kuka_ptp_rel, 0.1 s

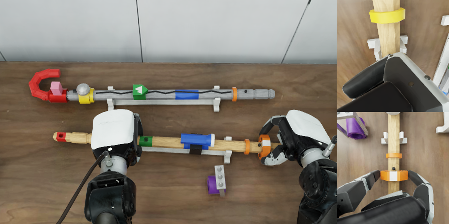R joints -26 -6 -12 -12 -77 16 69, 481 -196 42, -3 40 -92, 100 -4 -5, 52, tips -9 121 183, -8 191 178, -16 123 109, -30 128 112, -51 130 118. L joints -22 -15 0 -7 101 14 -46, 494 75 33, 11 -34 -94, 98 -10 15, 21, tips 46 140 167, 43 180 163, 39 129 100, 54 130 101, 76 130 103. Camera 150 8 844, 46 0 -89, 1 -100 0

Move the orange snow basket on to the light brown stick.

R: PTP_REL {A1 -0.94, A2 1.80, A3 -1.56, A4 0.22, A5 -2.38, A6 -0.82, A7 1.41}
R: GRIP(4.5)
L: GRIP(0.0)
